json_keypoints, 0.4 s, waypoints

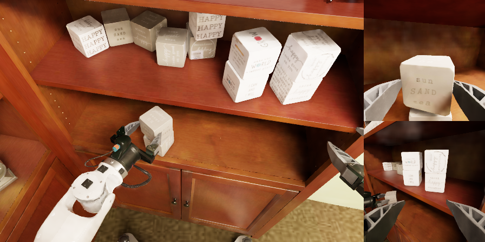R 321 -289 360, 87 46 -17, 46 -89 0, 83. L 506 126 129, 86 -50 -8, -51 -86 0, 80. Camera 69 20 752, 60 1 -80, 1 -100 0
{"right": {"points": [216.5, -344.3, 380.3, 297.4, -244.0, 359.7, 345.0, -334.8, 359.4]}, "left": {"points": [402.3, 186.3, 138.6, 480.1, 82.5, 128.9, 530.9, 169.2, 128.9]}}

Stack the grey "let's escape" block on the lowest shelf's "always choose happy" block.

{"right": {"points": [216.6, -344.2, 380.2, 297.2, -243.4, 359.6, 345.4, -335.5, 359.3]}, "left": {"points": [410.2, 182.0, 129.8, 492.9, 86.9, 120.2, 533.4, 155.4, 120.3]}}
